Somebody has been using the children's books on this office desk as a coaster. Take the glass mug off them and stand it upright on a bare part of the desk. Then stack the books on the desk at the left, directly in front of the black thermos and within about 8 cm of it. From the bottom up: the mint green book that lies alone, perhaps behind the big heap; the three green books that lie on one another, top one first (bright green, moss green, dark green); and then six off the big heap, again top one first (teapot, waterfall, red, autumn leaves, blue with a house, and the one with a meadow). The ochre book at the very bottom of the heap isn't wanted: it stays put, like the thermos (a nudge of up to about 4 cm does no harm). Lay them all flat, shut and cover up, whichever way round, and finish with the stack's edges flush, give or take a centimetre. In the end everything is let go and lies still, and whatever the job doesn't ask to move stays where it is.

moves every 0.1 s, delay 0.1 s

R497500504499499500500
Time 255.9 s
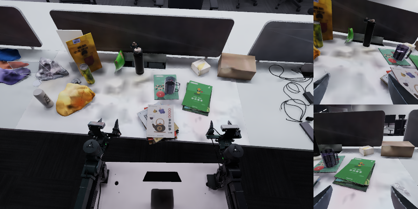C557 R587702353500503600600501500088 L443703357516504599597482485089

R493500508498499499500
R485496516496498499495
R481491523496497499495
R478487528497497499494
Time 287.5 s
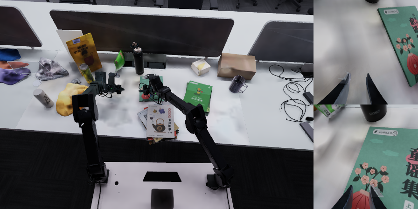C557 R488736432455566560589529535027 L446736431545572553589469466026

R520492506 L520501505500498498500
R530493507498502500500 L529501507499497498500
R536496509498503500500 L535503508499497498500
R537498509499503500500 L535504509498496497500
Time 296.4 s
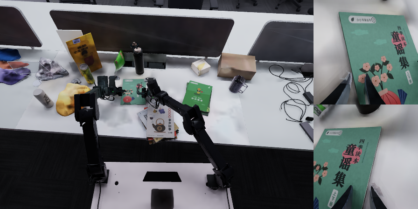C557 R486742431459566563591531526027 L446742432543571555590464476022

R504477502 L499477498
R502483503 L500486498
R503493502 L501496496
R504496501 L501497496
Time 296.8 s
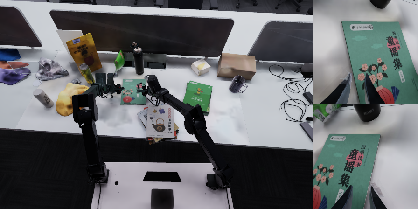C557 R487737432459565564591531526027 L445737432543571556590464476022

R503496501 L501496498
R503496501 L501496498
R503496502 L501496498
R503495502 L501497498
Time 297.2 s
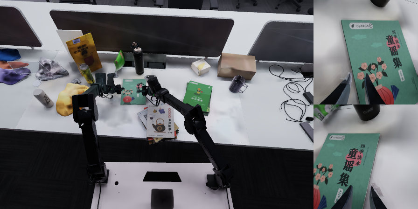C557 R487737432459566564591531526027 L446736432544571555590464475022

R502495502 L500498499
R501496501
hold
hold
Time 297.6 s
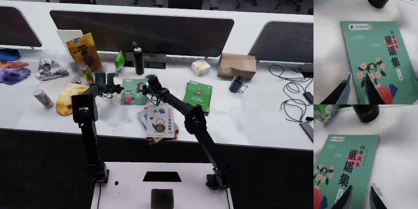C557 R487736432459565564591531526027 L445736432544570556590464475022

hold
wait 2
R504497499 L505498499
R508493499499501501500 L510497499501501500500
R517486498499503503500 L522495499502502501500
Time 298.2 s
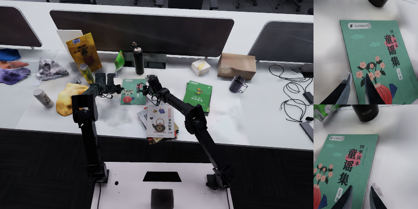C557 R489735431460566564592531525027 L447735431545570555589463474022

R525482497498504505500 L530493499503501501500
R531481497498504507506 L535492499503501502500
R532481497499504508506 L535493500503500502500
R532485495499504508508 L534495499503500502500
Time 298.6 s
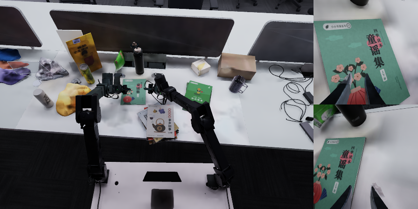C557 R501729429460566564591536519033 L460733429546570555589466469022

R532486495498503507505 L534496499503500502500
R532488494498503507507 L535495500504500502500
R534490494498503507505 L535495500504500502500
R534491495498504508507 L536496500504500502500
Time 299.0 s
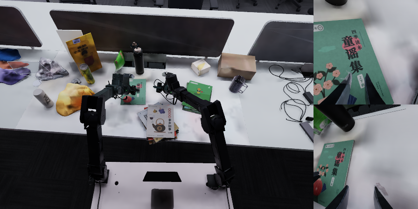C557 R515725427459564565589543513041 L474732427546569556588469466022

R534492495498504508505 L535496500504499501500
R534493494498503507507 L535496500504499501500
R534494494498503507505 L535496500503500502500
R534495494498503507507 L535497500503500502500
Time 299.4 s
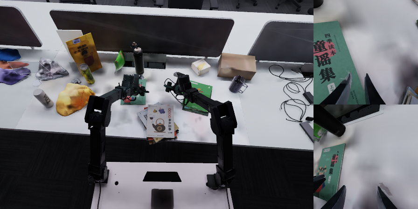C557 R529722424458563565586550507050 L488731425546567557588471462022

R534495494498503507505 L536500500503500502500
R534497494498503507507 L535503499503499502500
R534497494498503507505 L536502500503499501500
R534499493498503507507 L536500501504499501500
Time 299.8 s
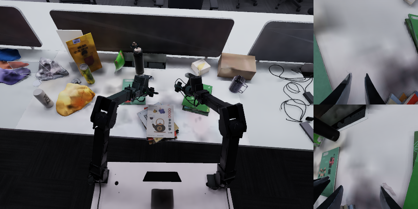C557 R543721421457562566582557500058 L502730423547567558588475459022

R534499493498503507505 L536500501504500501500
R534500493498503508507 L536501501503500502500
R534500494497503508505 L536502501503500502500
R534502493497503507507 L536503499503499502500
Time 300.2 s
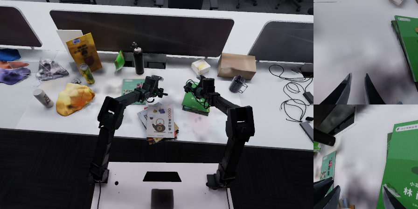C557 R558720419456560567577563494067 L517729423548565560587478455022

R534503493497502507505 L535505498502499502500
R534506492497502507507 L535505498502499502500
R534506492497502507505 L535505499502500502500
R533507492498502507507 L535506498502500502500
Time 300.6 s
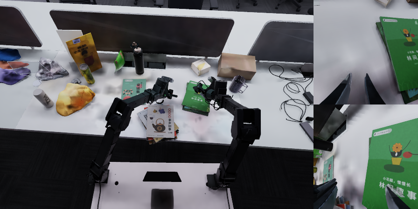C557 R573721416455559568572569487076 L531730421548564560586480452022

R530508492498502507505 L533506498502500502500
R518506495499501505500 L521505499
R514506497499500504505 L516505500502498501500
R512508497499499504505 L515505502502498501500
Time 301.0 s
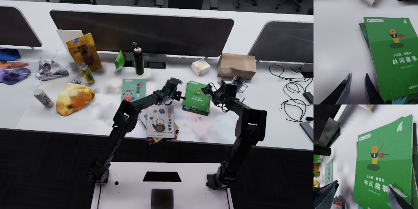C557 R582723414455557568567572484082 L541731419549563560585482450022

R515511496498500504500 L517505502
R512511496498500503500 L516505499
R505508497499499503500 L509504500501498501500
R503508498499499503500 L505505502
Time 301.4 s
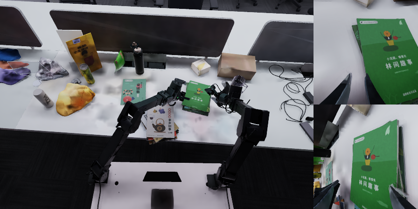C557 R588724413455557569565574482085 L547732419549562561584484449022

R503509498499499503500 L505505503
R504510498 L507505501501499501500
R505510498498500502500 L508505500
R504509498 L507504500
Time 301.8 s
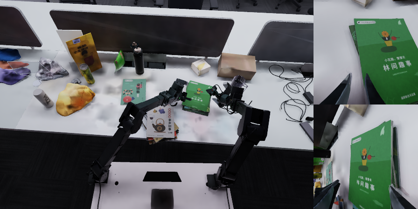C557 R590726413455556569563575481085 L550732419549562561584484449022

R502508498 L505504501
R500508498499499503500 L503504502
R499507498499498503500 L502504502
R498506498 L500504502
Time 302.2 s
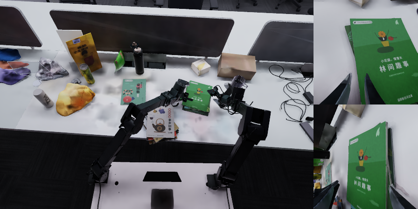C557 R592727412454556569563575480085 L551733418549562561584485448022

R498505499 L500503502
R497505499 L500503502
R497505499 L500503502
R497505499 L500502501
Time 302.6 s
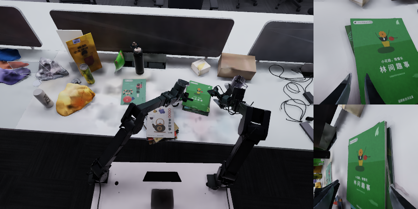C557 R592727412454556569562576480085 L551733419548562562585485449022

R498503499
hold
hold
hold
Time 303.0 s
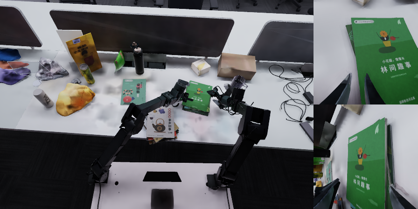C557 R591728412453556568562576480085 L551733419547562562585485450022

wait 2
R501505500 L500506500
R502511501 L500511499
R502509500 L500510499
R501508500 L500511499
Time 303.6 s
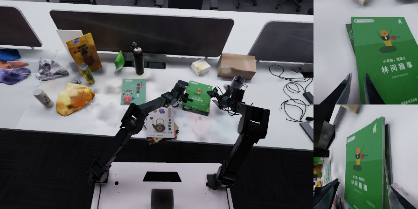C557 R591731412452556568561576480085 L551736419547562562585485450022

R501506500 L500509499
R501508500 L500510499
R501507499 L500509499
R501505500 L500508500
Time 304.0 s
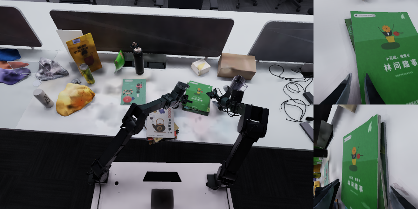C557 R592733412452556568562576480085 L552739418547562562585485450022

R500504500 L500508500
R500503500 L499510500
R500503499 L499508499
R500502499 L498508499
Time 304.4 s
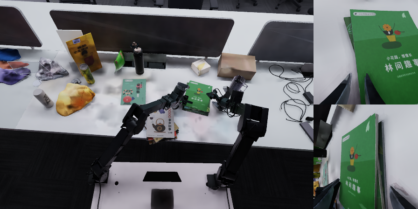C557 R592734412452556568562576480085 L552740419548561563585485450022

L498508498
L498508498
L497508498
L497508498
L497508498
L497507498
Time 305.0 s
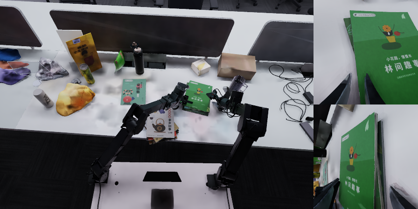C557 R592735412452556568562576480085 L552740419548560563585485450022

L497507498
R499501500499499498500 L498504497
R499502500499499495500 L499502497
R499503500498500495500 L502502496
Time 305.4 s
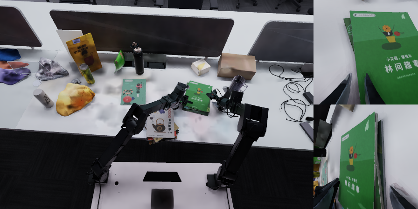C557 R592735412453557567563575481085 L552740419549560563585484450022

R499502500499500496500 L505502495
L511502493
L516502491
L521502488
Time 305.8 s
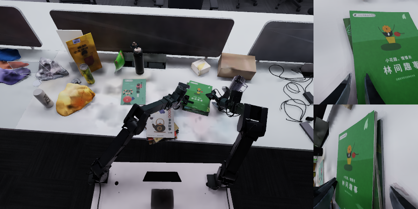C557 R591736412454558567565574481085 L554740419546561564586486451022

L524502486
L524502486498503500500
L523502485498503500500
L519503486498503500500
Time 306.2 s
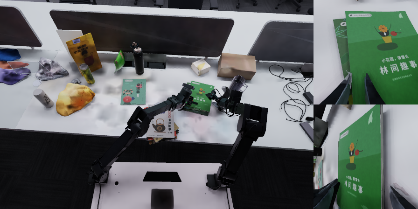C557 R591736412455559567566573480085 L560740417545561566587487452022

L517503487498503500500
L516503488498504499500
L515502488498504499500
L513502488497504499500
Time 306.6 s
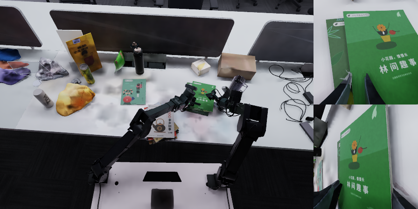C557 R592736412455560567566572480085 L563740416544561566587488453022

R499499500500500502500 L512502488497504499500
R502493499502500510500 L512503488497505499500
R504486499505499518500 L513502488498505499500
R505482499507499523500 L512502488498505499500
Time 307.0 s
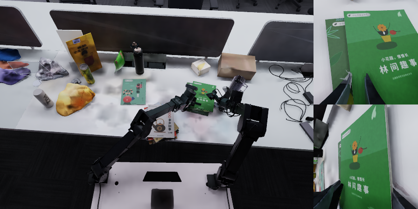C557 R593734411451554568559578480085 L564740416544561566588488453022

R504481499507498524500 L511503489498505499500
R498483501506498520500 L509503490498504499500
R494485502506497516500 L508503491498504499500
R488487504506497513500 L507503492498503500500
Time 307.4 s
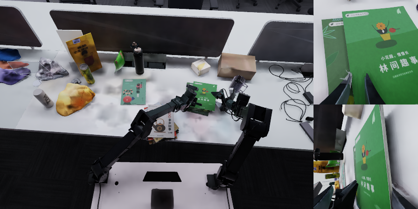C557 R596730412443538573539590483085 L565740415545561566587487453022

R484487505505496511500 L507503492498503500500
R484490504504496508500 L506504492498503500500
R486493502503496505500 L504504493
R491496500502496502484 L502502494
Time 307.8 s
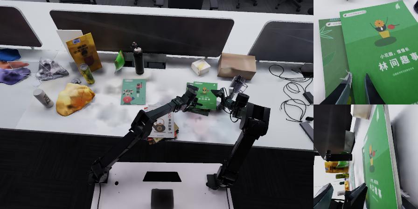C557 R593728414440531574531594486086 L566739415546561565587486452022

R493497499501496500484 L501501493
R494498498501497499460 L490491490497501501500
R495497498501497498468 L479482488497500501500
R495496499502497498481 L480483493
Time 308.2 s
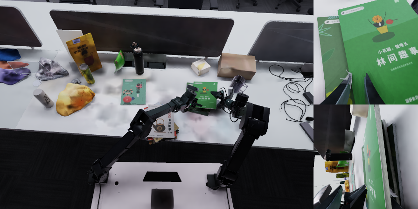C557 R593728413439532573532594486042 L564739409548564560585485449022

R497496500502498498469 L474476503501496500500
R499497500501499497472 L466468508503494499500
R499496501501499497484 L460461509504493499500
R500498501 L470462514506493498500
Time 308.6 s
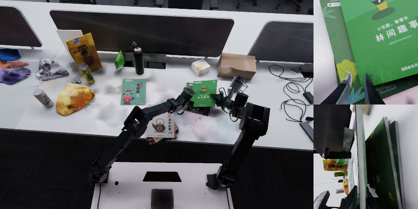C557 R592727413438533571535593487013 L555736404547569556585484449022

R502500501500500498493 L470462515506494498500
R502500501500500498493 L466465511506494498500
R502499501500500498492 L460462510505493498500
R501499501501500498495 L460460512506493498500
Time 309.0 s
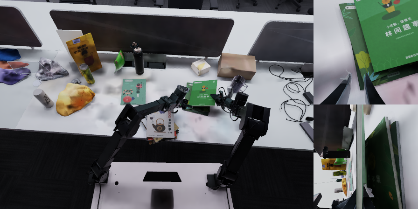C557 R592728413439534571536592487005 L545729402546569555585483451022

R501499501500501499495 L460461511506493498500
R501498501500501499495 L459464510505493499500
R501498500 L459465508505494499500
R500498499 L457466508505494500500
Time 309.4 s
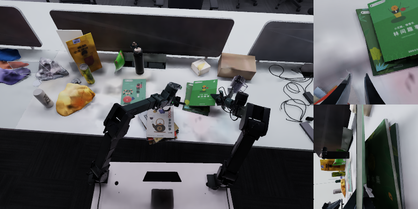C557 R592727413440535572538592486005 L533721401545569556586481453022

R500497500 L457467508505494500500
R499496500 L457468507504494501500
R499495500 L457468506504494501500
R499494500 L456469506504493501500
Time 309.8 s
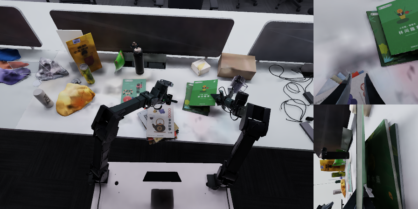C557 R592727413440536572538592485005 L520713399544570556587481455022

R499493500 L456470506504493501500
R499492500 L456471505504494501500
R499492500 L456472505504494501500
R499492500 L456472505504494501500
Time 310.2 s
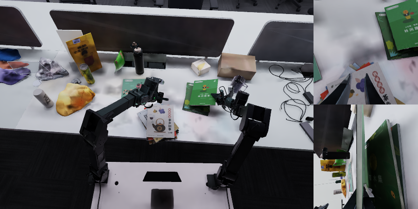C557 R592725413440536572538592485005 L507706397542571556589480458022

R499492501 L456472504504494501500
R499492501 L455472503504494501500
R499492500 L455473503504494502500
R499492500 L456474503504495502500
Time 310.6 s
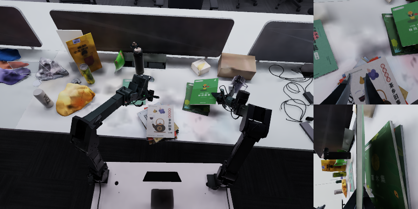C557 R592723413440536572538592485005 L494699395541572556590479461022

R499494500 L469481505504495502500
R499495500 L471483504504495502500
R499495500 L471483504504495502500
R499495500 L468480505504495502500
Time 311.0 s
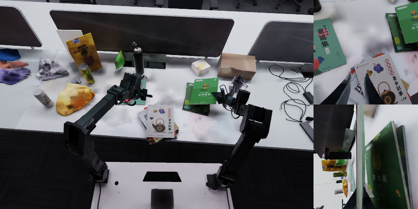C557 R592722413440536572537592485005 L486695393541573555590479462022

R499495501 L475483507505495502500
R499495501 L479485506505496502500
R499495500 L479484507505496502500
R499496500 L479485507505495502500
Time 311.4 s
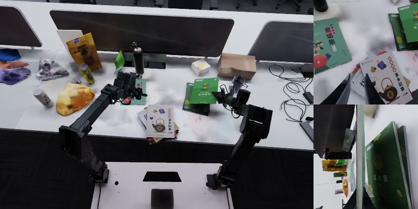C557 R592721413440536572537592485005 L482693392541573555590478462022

R499496500 L480485507505495502500
R499496500 L482485507505495502500
R499496500 L482486507505496502500
R499496500 L481486508505496502500
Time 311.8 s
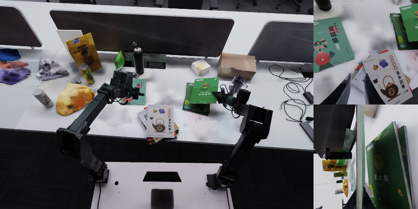C557 R592721413440536572538592486005 L478692392540574554590478463022

R499497500 L483486508505496502500
R499498500 L486487509506495503500
L488488509506495503500
L488488509506495502500
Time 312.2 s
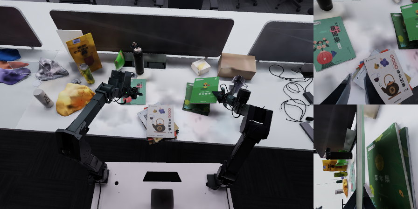C557 R592720413440536572538592486005 L477691391540574554590478463022

L487488509506495502500
L488489509506495502500
L491491508505496502500
L495494506503498501500
